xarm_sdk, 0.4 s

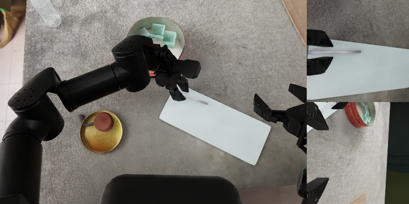R 372 -336 157, 77 23 -60, 28 -96 -1, 108. L 401 -83 23, -15 -39 -91, -93 38 -1, 25. Camera 143 1 854, 26 3 -96, 1 -100 -3
right.set_servo_cartesian([372.5, -335.6, 157.1, -179.2, -53.3, 15.7])
right.set_gripper_position(850)
left.set_servo_cartesian([400.6, -83.3, 22.7, -179.5, -25.0, -112.5])
left.set_gripper_position(197)

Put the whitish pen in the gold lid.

left.set_servo_cartesian([399.9, -82.9, 19.7, -179.9, -24.8, -111.9])
left.set_gripper_position(15)
